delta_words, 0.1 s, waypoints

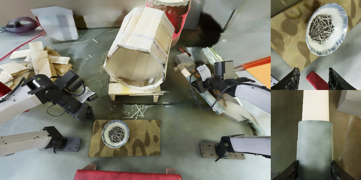R 327 623 410, -27 78 56, 86 -7 51, 33. L -210 570 186, 47 85 -25, 76 -53 -38, 37. Camera 732, -1 86 51, 100 2 0

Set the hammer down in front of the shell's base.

R down 30 near 60 tipnear 3 ccw 8 tipleft 1 close 33 L right 0 tipnear 1 open 1
